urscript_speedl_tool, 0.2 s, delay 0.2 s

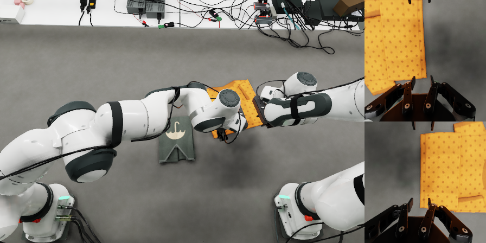R 412 963 414, -8 100 -2, -29 0 96, 49. L 196 969 353, 7 100 2, 26 0 -96, 50. Camera 1023, 3 92 39, 100 -3 0

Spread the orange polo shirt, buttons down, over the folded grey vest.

speedl(in_tool([-0.016, -0.003, 0.029, 0.00, -0.01, -0.02]), a=5) # right
rq_move(116) # right
speedl(in_tool([0.015, 0.008, 0.031, 0.01, 0.00, -0.02]), a=5) # left
rq_move(114) # left
